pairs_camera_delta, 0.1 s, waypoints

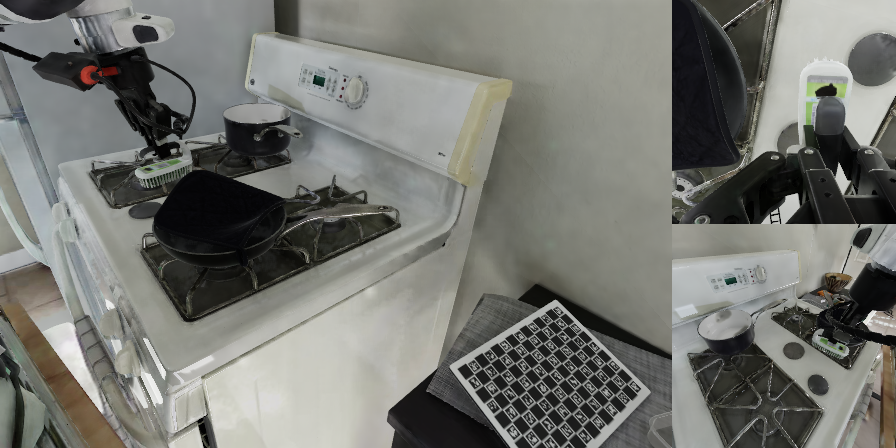R -310 -132 688, 11 79 61, -78 -31 55, 20. Camera 409, 4 -85 -53

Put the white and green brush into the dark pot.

position x=-2 y=-3 z=-3 rotation rx=+0.4 ry=-0.4 rz=-0.3 grip=-20
